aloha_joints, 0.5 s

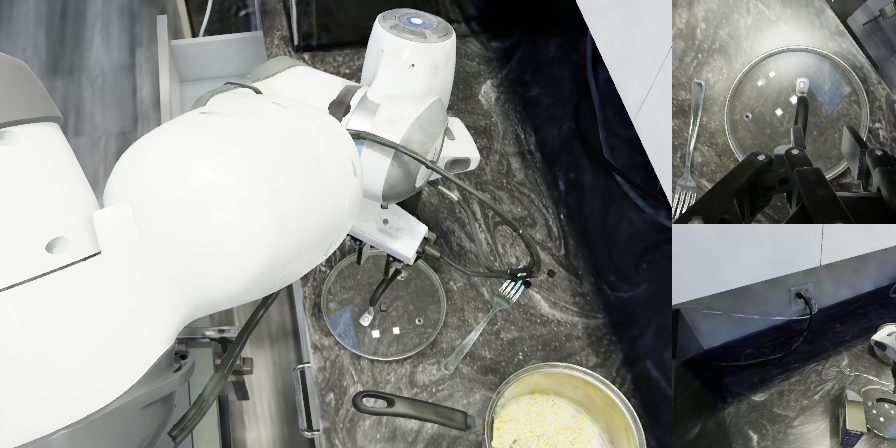R joints -64 36 80 -140 -54 123 6, 416 111 119, -9 -14 -99, -76 66 -3, 33. Camera 286 -337 943, 9 52 -85, 98 -18 0
[-1.123, 0.624, 1.394, -2.444, -0.936, 2.154, 0.102, 0.38]

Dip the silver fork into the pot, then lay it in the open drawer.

[-0.903, 0.763, 1.018, -2.130, -0.982, 2.136, 0.012, 0.38]
